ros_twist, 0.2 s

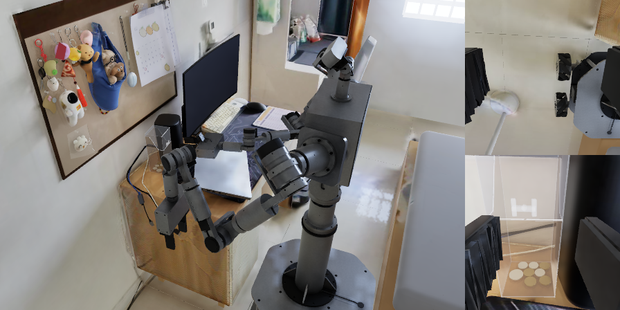R 580 -63 152, 99 10 -10, 10 -99 0, 45. L 343 445 149, 0 1 -100, 1 -100 -1, 72. Camera -168 1226 1098, 31 -77 -56, -93 -37 0

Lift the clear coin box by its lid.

right_twist: {linear: {x: 0.034, y: 0.063, z: -0.010}, angular: {x: 0.07, y: -0.32, z: -0.09}}
right_gripper: {position: 0.044}
left_twist: {linear: {x: 0.000, y: 0.000, z: 0.000}, angular: {x: 0.00, y: 0.00, z: 0.00}}
left_gripper: {position: 0.072}
